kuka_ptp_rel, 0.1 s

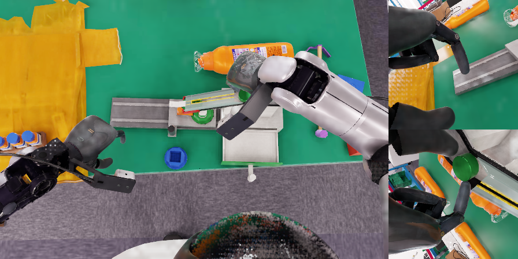R joints -66 -21 69 -85 35 56 0, 434 -117 192, 4 -18 -98, 63 77 -11, 34, tips 26 122 119, 34 127 152, 23 95 76, -2 102 77, -25 106 74. L joints -20 50 -45 -115 -32 -28 9, 309 205 133, 0 -16 -99, -85 52 -9, 46, tips 48 -119 121, 49 -138 149, 20 -97 66, 0 -104 68, -17 -108 66. Camera 145 9 985, 24 0 -97, -1 -100 0

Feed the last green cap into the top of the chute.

R: PTP_REL {A1 -0.31, A2 -0.01, A3 -0.44, A4 -0.35, A5 -0.38, A6 0.57, A7 0.12}
R: GRIP(39.7)
L: GRIP(49.6)
